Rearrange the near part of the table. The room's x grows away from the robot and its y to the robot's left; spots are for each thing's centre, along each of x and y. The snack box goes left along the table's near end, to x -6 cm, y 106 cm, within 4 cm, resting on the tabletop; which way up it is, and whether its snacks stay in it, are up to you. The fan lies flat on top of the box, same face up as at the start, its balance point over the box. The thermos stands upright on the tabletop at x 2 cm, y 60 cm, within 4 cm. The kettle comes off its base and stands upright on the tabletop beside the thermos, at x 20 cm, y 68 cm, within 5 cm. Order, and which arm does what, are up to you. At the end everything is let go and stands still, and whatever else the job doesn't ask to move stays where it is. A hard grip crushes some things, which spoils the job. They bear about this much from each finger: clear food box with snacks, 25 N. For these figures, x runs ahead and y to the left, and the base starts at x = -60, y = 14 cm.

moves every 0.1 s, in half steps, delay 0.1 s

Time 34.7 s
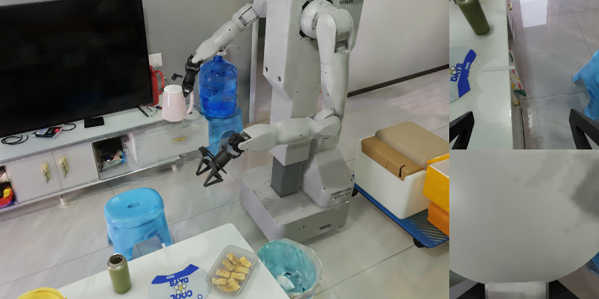C534 R438767784471596502505500600032e535665834 L475755568430562463461511592089e610725636 E500564

B519495515
B519495515
B519495515
B520495514
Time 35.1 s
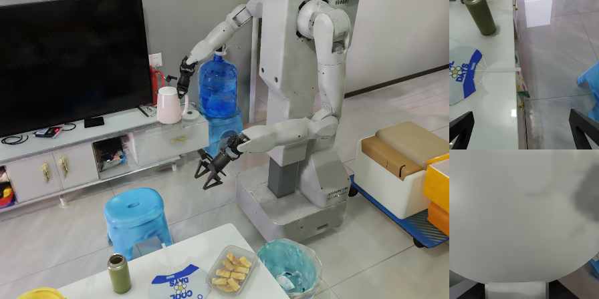C534 R430767778471596501501499600032e526665831 L474755563432562461458511590089e607725636 E500564

B520495514
B520495514
B519495514
B519496514
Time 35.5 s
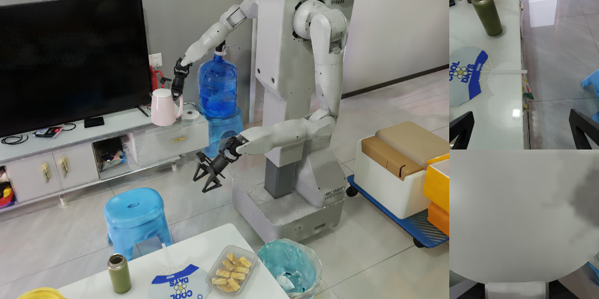C534 R423767772471596500498499600032e517665828 L473755558433562459455511589089e604725635 E500564

B519496514
B519496514
B519496514
B519496514
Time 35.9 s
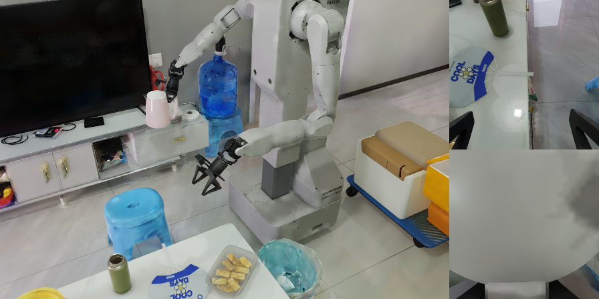C534 R417767766471596499496499600032e510665825 L473755554434562457453511588089e602725634 E500564

B519496515
B519496514
B520496514
B520496514
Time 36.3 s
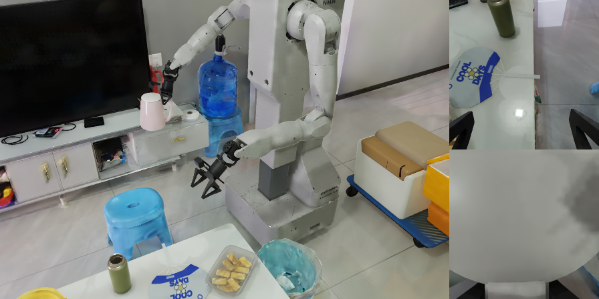C534 R409767759472596498492499600032e500665821 L473755549435562455450511586089e598725634 E500564

B520496514
B520496515
B519496515
B519496514
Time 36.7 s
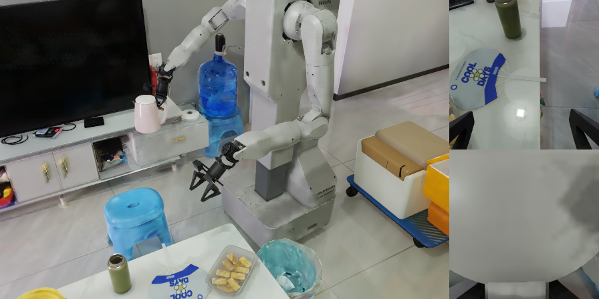C534 R402767752472596497489499599032e491665817 L472755544437562453447511584089e595725633 E500564

B519497514
B519497514
B520497514
B520498514
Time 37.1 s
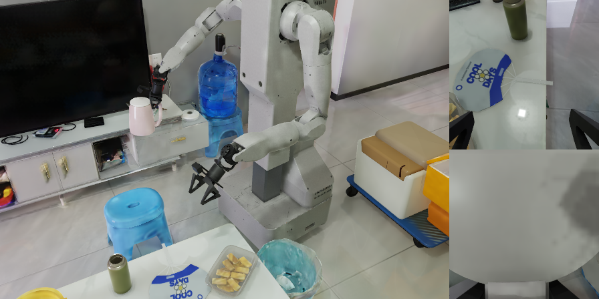C534 R396767746472596497486499599032e482665813 L472755540438562451445511583089e592725632 E500564

B520498515
B520498514
B520498514
B520498514
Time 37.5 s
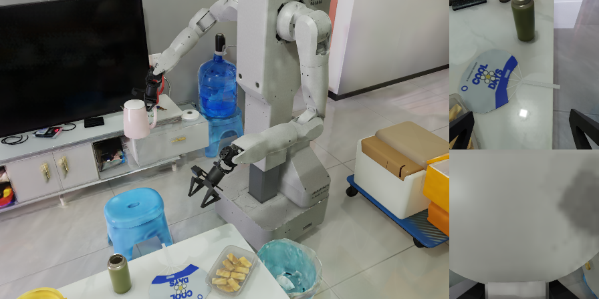C534 R389767738472596496483499599032e474665808 L472755535440562449442511581089e589725631 E500564

B520498515
B520498515
B520498515
B520498514
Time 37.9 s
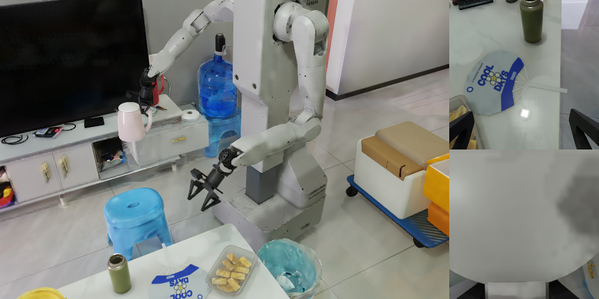C534 R383767731472596495480499598032e465665804 L472755530441562447440511579089e587725630 E500564

B520498514
B520497514
B520497514
B520497514
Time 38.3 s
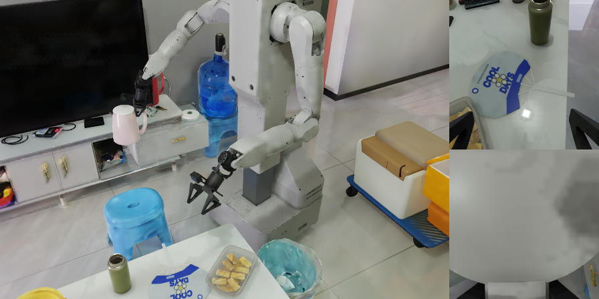C534 R377767723472596494477499597032e457665798 L472755526443562446437511577089e584725628 E500564

B520498514
B520498514
B519498514
B519498514
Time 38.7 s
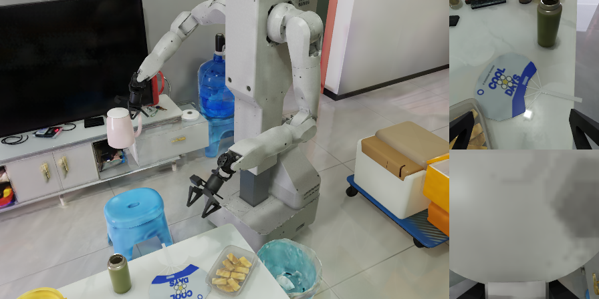C534 R372767716472596493474499597032e449665793 L473755521445562444435511575089e581725627 E500564

B519498515
B520498515
B520498515
B520498514
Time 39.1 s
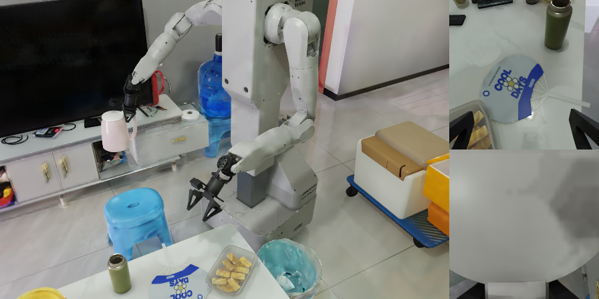C534 R367767708473596492471499596032e442665788 L474755516447562442433511573089e578725626 E500564

B520497514
B520497514
B520497514
B520498514
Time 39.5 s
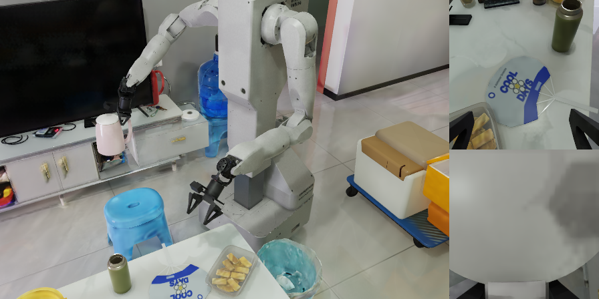C534 R361767700473596491468499595032e434665782 L474755512448562440431511571089e576725624 E500564

B520498514
B520498514
B520498514
B520497514
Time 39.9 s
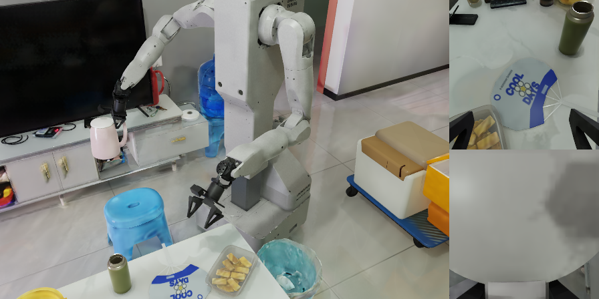C534 R357767691473596491465499594032e427665776 L475755507450562439428511569089e573725623 E500564

B520497514
B520497514
B520498515
B520498515
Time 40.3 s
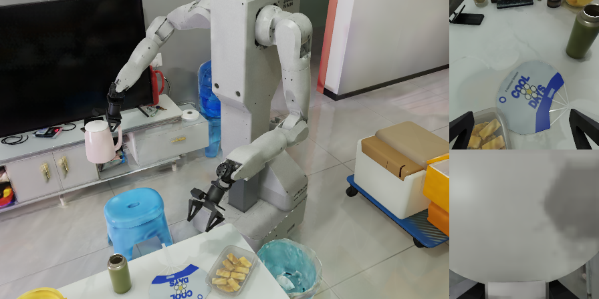C534 R352767683473596490462499593032e419665770 L476755502452562437426511567089e570725621 E500564

B520498514
B520498514
B520497514
B515498510
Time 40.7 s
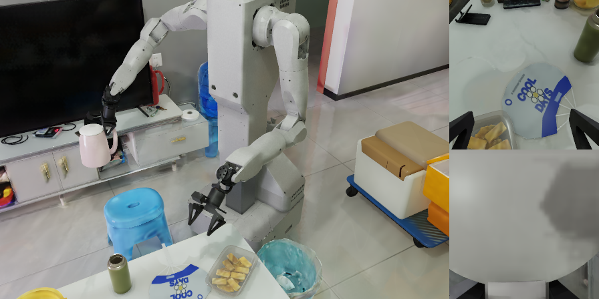C534 R348767675474596489460499591032e413665764 L477755498454562436424511564089e568725620 E500564

B510499506
B506500503
hold
hold
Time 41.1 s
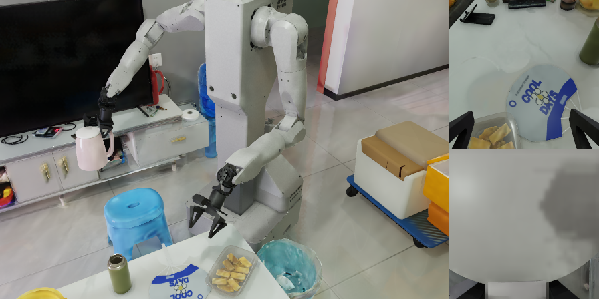C534 R346767670474596488458500591032e409665760 L478755496455562435423511563089e567725619 E500564

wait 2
L486504501
L471508502503502500500
L450512503
L436508501503502500500
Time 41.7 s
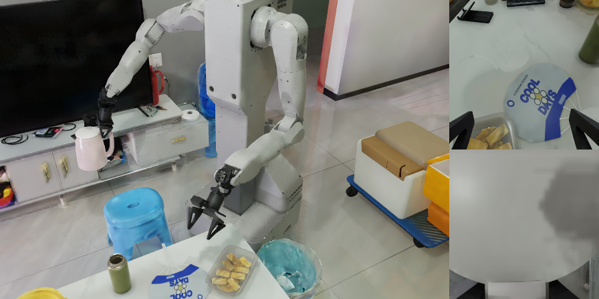C534 R346767670474596488458500591032e409665760 L475758496455563437424510564089e564725618 E500564

L427512503506502501500
L423514501506504501500
L444510499
L444510499503502500500
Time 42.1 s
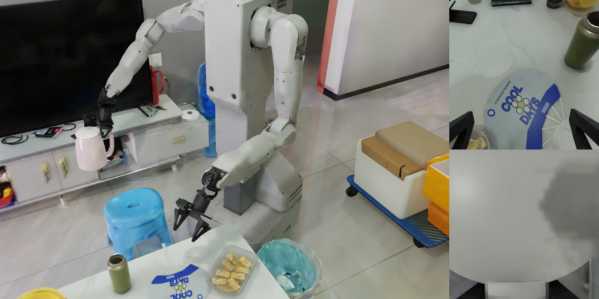C534 R346767670474596488458500591032e409665760 L461761497453565440425507566089e555725615 E500564

L437512500
L443514501504502499500
L432510506e461492475
L429508499504502502500
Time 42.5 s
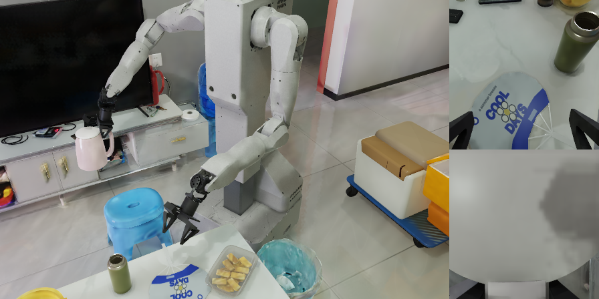C534 R346767670474596488458500591032e409665760 L450764498453566442426506567089e547724611 E500564

L439510499
L440510497504502502500
L430512500506504501500
L440514503e464486469
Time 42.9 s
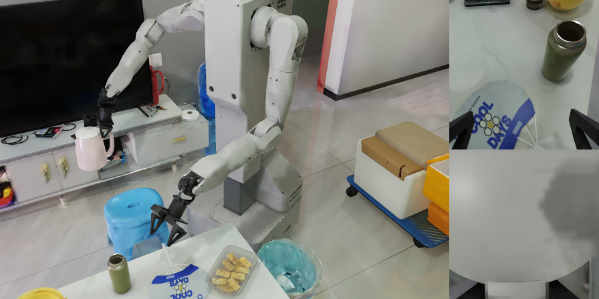C534 R346767670474596488458500591032e409665760 L439768497453569445427504568089e539722607 E500564

L431504502503502500500e463484468
L436506498503502500500
L449510496
L455504497502502503500
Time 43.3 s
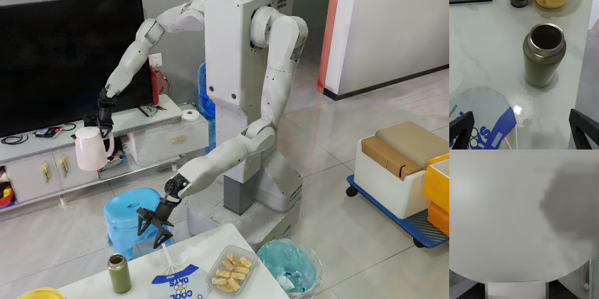C534 R346767670474596488458500591032e409665760 L428771498452570447428503569089e532719602 E500564

L458504501e479486476
L467506503e486488475
L473502501502502499500
L488500491
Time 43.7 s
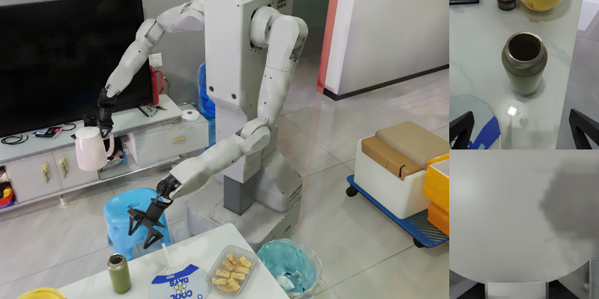C534 R346767670474596488458500591032e409665760 L420772500450570449429501571089e528717599 E500564

L488500494
L486502498
L486504501e498494481
L481500502e499492478
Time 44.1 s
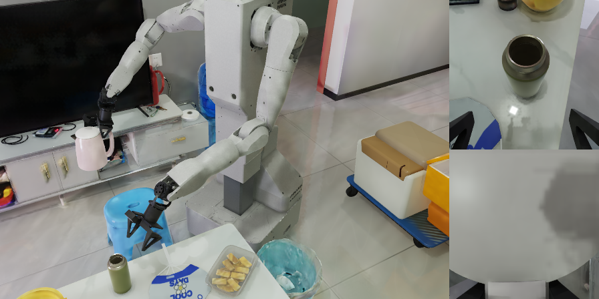C534 R346767670474596488458500591032e409665760 L418773499451571449428501570089e526716596 E500564

L480498497501502502500
L496498488
L500498493
hold
